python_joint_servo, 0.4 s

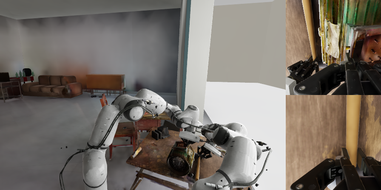R joints -15 61 25 -70 6 122 -9, 731 -174 34, -9 46 -88, -3 89 46, 20. L joints -44 21 6 -103 16 132 -48, 568 -85 225, 28 9 -96, 0 100 10, 5. Camera -499 -203 840, 89 41 -22, 42 -91 0
right.servo_j([-0.255, 1.059, 0.442, -1.214, 0.112, 2.125, -0.151])
right.gripper.move(0.020)
left.servo_j([-0.762, 0.361, 0.109, -1.798, 0.280, 2.309, -0.841])
left.gripper.move(0.005)

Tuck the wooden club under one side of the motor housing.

right.servo_j([-0.235, 1.013, 0.464, -1.306, 0.145, 2.207, -0.105])
right.gripper.move(0.000)
left.servo_j([-0.762, 0.354, 0.112, -1.804, 0.285, 2.300, -0.842])
left.gripper.move(0.000)
